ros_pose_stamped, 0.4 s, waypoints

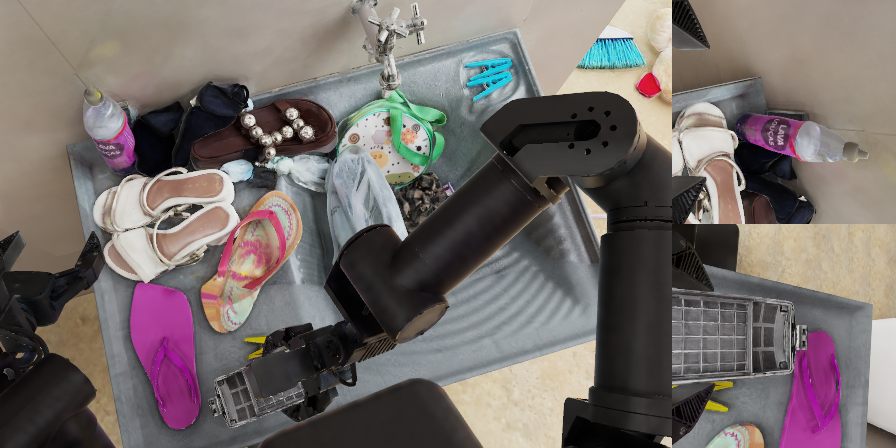R 189 79 56, -5 52 -85, 100 9 0, 80. L 481 322 149, 78 -24 -58, -29 -96 1, 103. Camera 152 -2 1010, 26 -7 -96, -28 -96 0
right_pose: {position: {x: 0.1891, y: 0.0788, z: 0.0564}, orientation: {x: -0.648, y: -0.712, z: -0.183, w: 0.201}}
right_gripper: {position: 0.0800}
left_pose: {position: {x: 0.4812, y: 0.3221, z: 0.1488}, orientation: {x: 0.879, y: -0.127, z: 0.455, w: 0.071}}
left_gripper: {position: 0.1030}

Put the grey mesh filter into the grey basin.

right_pose: {position: {x: 0.2049, y: -0.0390, z: 0.0611}, orientation: {x: -0.804, y: -0.552, z: -0.171, w: 0.143}}
right_gripper: {position: 0.0493}
